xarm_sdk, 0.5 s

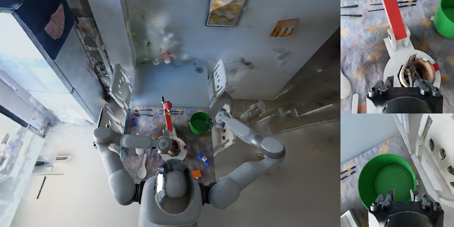R 562 -299 156, 33 8 -94, -39 -90 -21, 38. L 374 32 171, 36 -6 -93, -13 -99 2, 36. Camera -87 26 1425, 50 -1 -87, 3 -100 2
right.set_servo_cartesian([562.4, -298.5, 156.0, -167.3, -15.5, -27.0])
right.set_gripper_position(316)
left.set_servo_cartesian([373.6, 32.3, 171.3, 179.0, -21.2, -7.0])
left.set_gripper_position(301)

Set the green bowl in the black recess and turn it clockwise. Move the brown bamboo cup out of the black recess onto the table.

right.set_servo_cartesian([559.4, -320.5, 138.0, -171.9, -14.8, -29.5])
right.set_gripper_position(312)
left.set_servo_cartesian([382.1, 25.9, 156.8, 179.7, -20.8, -7.2])
left.set_gripper_position(299)
